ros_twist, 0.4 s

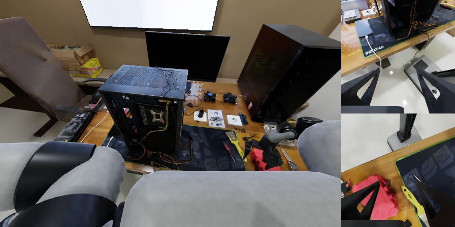R 289 -331 77, -36 21 -91, 52 86 0, 89. L 200 397 88, 63 -48 -61, -61 -80 0, 89. Base. Camera 62 61 634, 70 0 -72, 0 -100 0

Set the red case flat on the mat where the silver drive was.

right_twist: {linear: {x: 0.000, y: 0.000, z: 0.000}, angular: {x: 0.00, y: 0.00, z: 0.00}}
right_gripper: {position: 0.090}
left_twist: {linear: {x: 0.000, y: 0.000, z: 0.000}, angular: {x: 0.00, y: 0.00, z: 0.00}}
left_gripper: {position: 0.090}
cmd_vel: {linear: {x: -0.022, y: -0.044}, angular: {z: 0.094}}
